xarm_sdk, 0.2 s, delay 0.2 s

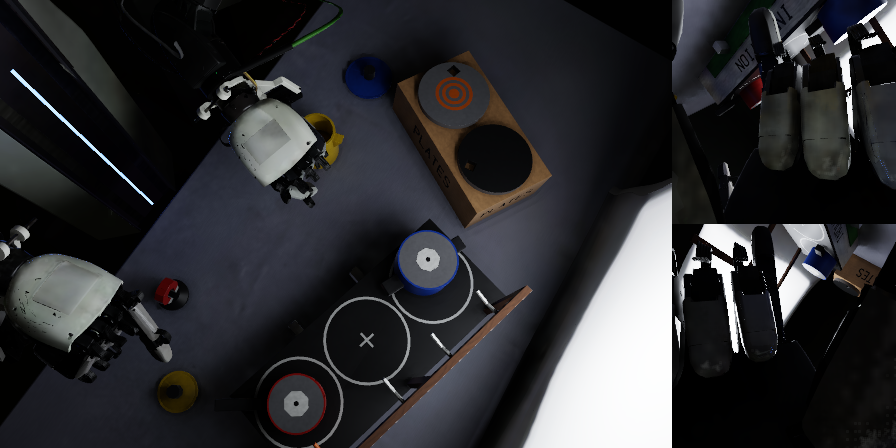R 307 -187 182, 21 32 -93, -92 -26 -30, 95, tips 39 131 71, 42 6 78, 22 74 7, 36 73 -8, 46 74 -26. L 329 123 103, 10 -38 -92, 95 -22 20, 44, tips 47 -102 67, 47 -32 71, 24 -71 8, 36 -69 -6, 50 -67 -21. Camera 542 -80 833, -16 23 -96, 82 58 0
right.set_servo_cartesian([306.6, -187.2, 181.5, -162.2, 13.7, -69.7])
right.set_gripper_position(850)
right.move_thumb(38.8, 131.5, 71.2)
right.move_index(41.7, 6.3, 78.4)
right.move_middle(22.2, 74.5, 7.1)
right.move_ring(35.8, 73.3, -8.1)
right.move_little(45.6, 73.8, -25.6)
left.set_servo_cartesian([328.9, 122.7, 102.7, 167.6, 20.0, 72.4])
left.set_gripper_position(382)
left.move_thumb(46.6, -102.0, 66.6)
left.move_index(46.6, -32.3, 70.8)
left.move_middle(23.8, -70.9, 7.8)
left.move_ring(36.4, -69.4, -6.1)
left.move_little(49.8, -66.7, -20.9)

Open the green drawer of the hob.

right.set_servo_cartesian([314.0, -242.8, 193.4, -161.2, 5.8, -76.1])
left.set_servo_cartesian([337.0, 106.0, 94.6, 165.3, 14.7, 64.0])
left.set_gripper_position(357)
left.move_thumb(46.6, -102.1, 66.6)
